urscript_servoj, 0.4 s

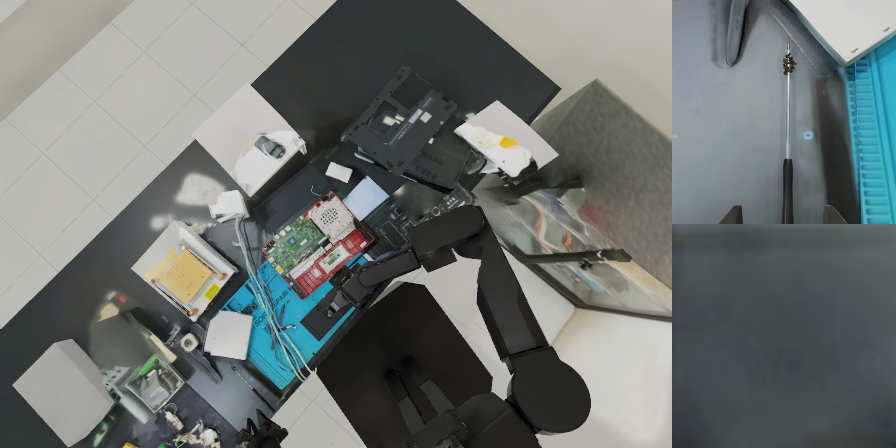R joints -61 21 99 -92 -53 21 70, 341 -30 33, 1 2 -100, 98 18 1, 76. L joints -49 -57 0 136 52 46 -22, 215 378 122, 70 12 -71, 18 -98 0, 30. Camera 404 -21 1194, 10 -7 -99, -58 -81 0
servoj([-1.0629, 0.3643, 1.7352, -1.6008, -0.9310, 0.3719, 1.2184]) # right
rq_move(61) # right
servoj([-0.8567, -0.9974, 0.0004, 2.3691, 0.9098, 0.8050, -0.3766]) # left
rq_move(180) # left

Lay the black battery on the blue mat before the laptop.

servoj([-1.0528, 0.3390, 1.7767, -1.5657, -0.9122, 0.3654, 1.1897]) # right
rq_move(167) # right
rq_move(177) # left
